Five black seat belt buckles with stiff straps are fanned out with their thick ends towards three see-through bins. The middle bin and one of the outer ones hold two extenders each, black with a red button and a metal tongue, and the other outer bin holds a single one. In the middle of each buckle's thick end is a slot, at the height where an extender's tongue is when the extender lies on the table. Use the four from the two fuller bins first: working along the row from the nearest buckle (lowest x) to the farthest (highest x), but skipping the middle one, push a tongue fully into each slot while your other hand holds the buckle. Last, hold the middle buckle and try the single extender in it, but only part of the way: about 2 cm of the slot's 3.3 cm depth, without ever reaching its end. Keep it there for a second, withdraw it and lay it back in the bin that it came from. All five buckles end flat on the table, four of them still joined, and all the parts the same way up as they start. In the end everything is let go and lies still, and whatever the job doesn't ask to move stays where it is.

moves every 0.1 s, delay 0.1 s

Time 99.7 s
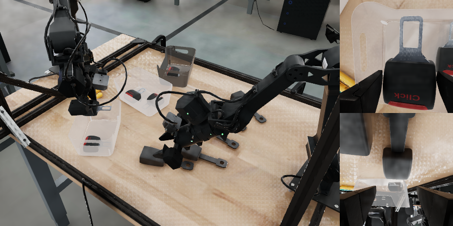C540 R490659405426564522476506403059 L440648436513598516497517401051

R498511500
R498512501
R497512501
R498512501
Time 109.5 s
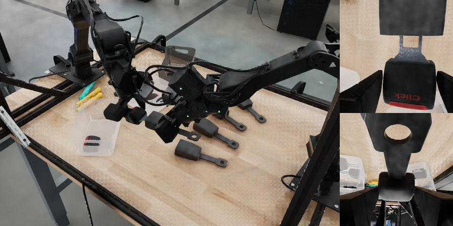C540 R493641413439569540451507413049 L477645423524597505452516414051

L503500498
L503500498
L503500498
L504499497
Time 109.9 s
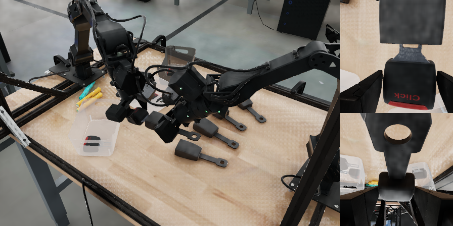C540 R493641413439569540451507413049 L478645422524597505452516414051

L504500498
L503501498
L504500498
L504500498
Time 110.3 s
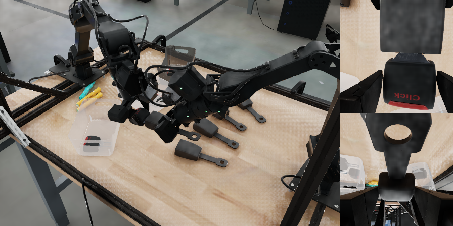C540 R493641413439569540451507413049 L480645421524597505452516414051

L503500498
L502500499
hold
hold
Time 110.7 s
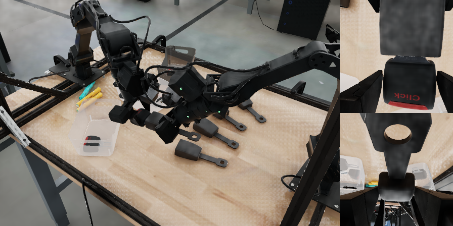C540 R493641412440569540451507413049 L480645421523597505452516414051

hold
L501501499497500495490
L501503500495500490490
L500504500494500489490
L500504500494499490490
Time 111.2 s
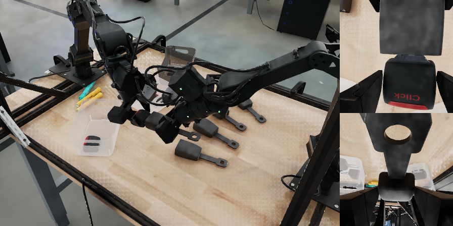C540 R493641412440569539451507413049 L480646421533594500453517414051

L500502500497500495514
L500501500499500498510
L501500500500500500509
hold
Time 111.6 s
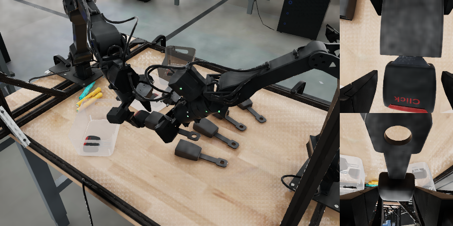C540 R493641413439569540451507413049 L481646421538592497454516413061

hold
L499501501
L495492500
L492484501
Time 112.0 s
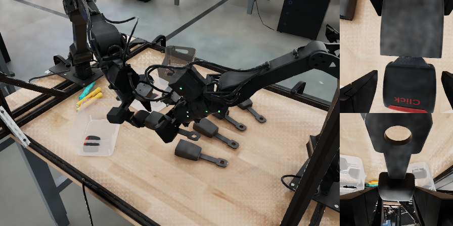C540 R493641413439569540451507413049 L480645421538592497454516413061

L490477501
L490475500
L494484500
L498494500
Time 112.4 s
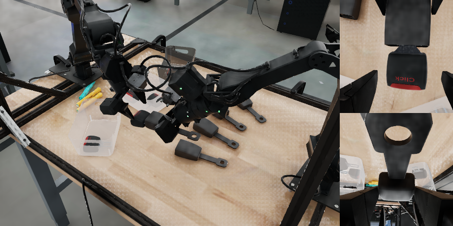C540 R493641413439569540451507413049 L476637421538593497453516413061

hold
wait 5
R502503495500498500490
R504505491500497501490
R504506488501496502490
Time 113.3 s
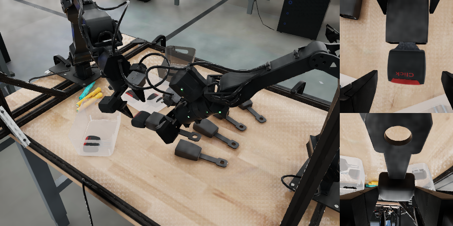C540 R494642411439569539452507412049 L477637421538593497454516413061

R504506489501495502490
R504506489501495502490
R505507489500495501490
R505507488500496501490
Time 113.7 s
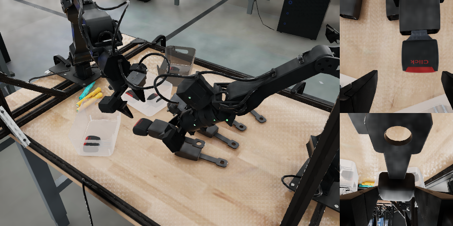C540 R496645407435567535458506410049 L477637421538593497454516413061

R504507488501496502490
R504507488501495502490
R504508489501495501490
R504508489500496501490
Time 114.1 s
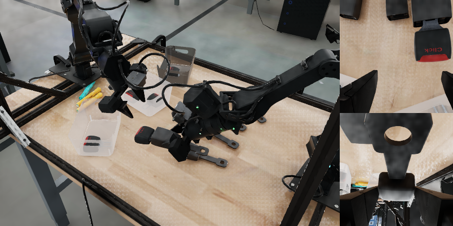C540 R498648402431565532463506407049 L477637421538593497454516413061

R504508489500496502490
R503508490500496502490
R504509490501496501490
R504509490501496501490
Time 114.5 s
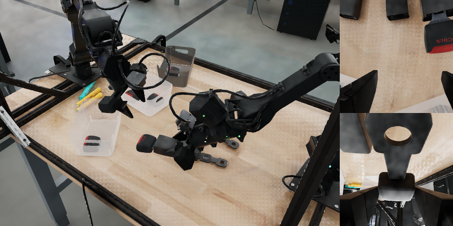C540 R499651398429564528468506405049 L477637421538593497454516413061

R504510490500496501490
R503510490500496502490
R503511491501496501490
R503512492501497501490
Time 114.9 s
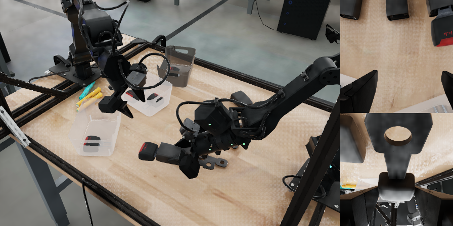C540 R501655394426562525473507404049 L477637421538593497454516413061

R503512492500497501490
R503512493
R502512493500497501490
R501513495
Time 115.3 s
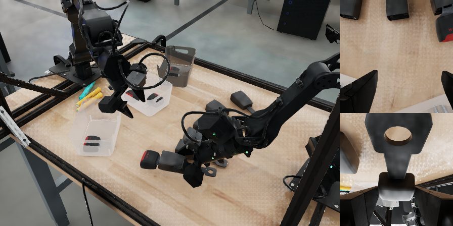C540 R502660391425562522477507403049 L477637421538593497454516413061

R501513496
R500513498
R499514499500499500490
R497511500
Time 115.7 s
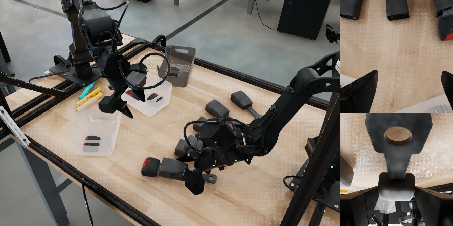C540 R502666390424562522478507403049 L477637421538593497454516413061

R497509500
R497506500
R498504500
R499502500500500500514
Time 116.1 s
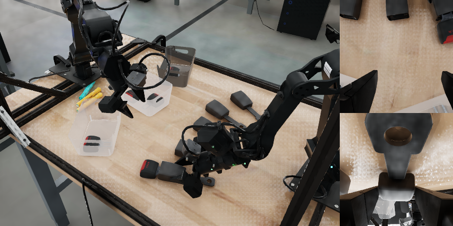C540 R501668390424561521478507403049 L477637421538593497454516413061

R500501500500500500511
R500500500500500500510
hold
hold
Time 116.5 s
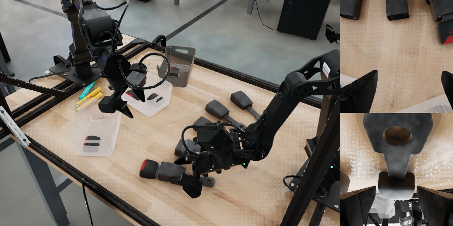C540 R501668390424561521478506403059 L477637421538593497454516413061

hold
R502493499
R504485499
R507475498
R509468498
R506479499
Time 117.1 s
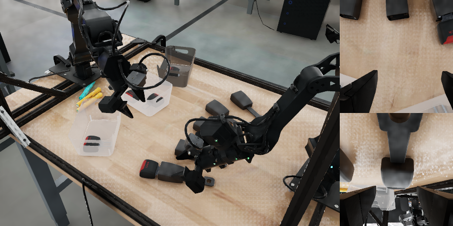C540 R503659390424561521478507403059 L477637421538593497454516413061

R503493500
hold
hold
hold
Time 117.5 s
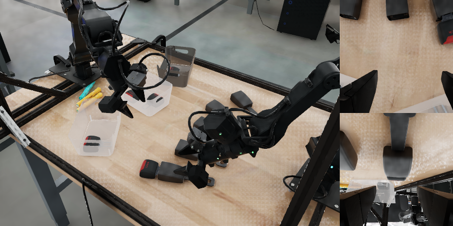C540 R504657390424561521478507403059 L477637421538593497454516413061

hold
L497502500499499500500
L488503499496497502500
L477506497493493505500
L466509496490490508500
L459511498488488509500
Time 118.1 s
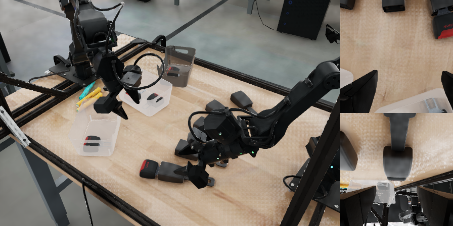C540 R504657390424561521478507403059 L469639420533594493461507408061

L454513500487486511500
L451515503488486512500
L452515506489486513500
L456515508491487513500
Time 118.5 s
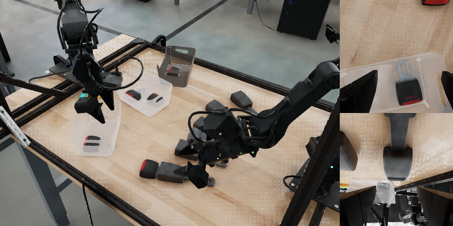C540 R504657390424561521478507403059 L449645421521596483480487403061

L463513509493488511500
L471510508495491509500
L482506506497494506500
L493503503499498502500
